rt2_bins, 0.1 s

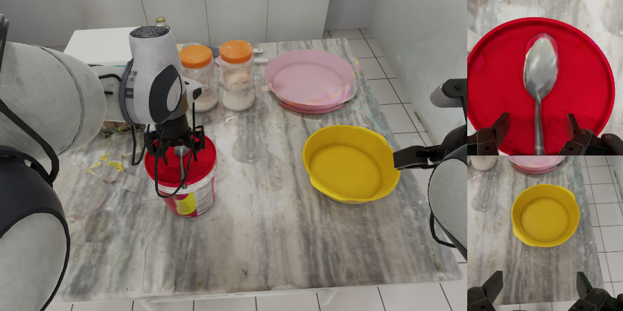R 351 -310 394, 48 -1 -88, 1 -100 2, 88. L 499 183 222, -2 -1 -100, 17 -98 0, 72. Camera -7 7 861, 63 5 -78, 3 -100 -4

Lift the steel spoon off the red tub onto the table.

0 128 128 128 128 128 128 0 128 128 128 128 128 128 60
